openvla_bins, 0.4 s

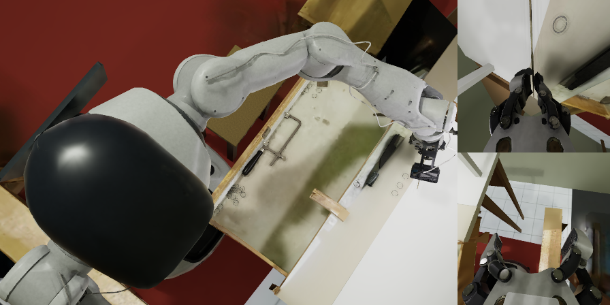R 26 588 963, 72 52 46, -47 85 -22, 120. L 577 -6 1181, 37 36 86, -87 -18 46, 3. Camera 1371, 0 -22 -98

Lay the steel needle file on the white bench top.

128 128 128 128 128 128 255 135 140 146 128 128 128 0
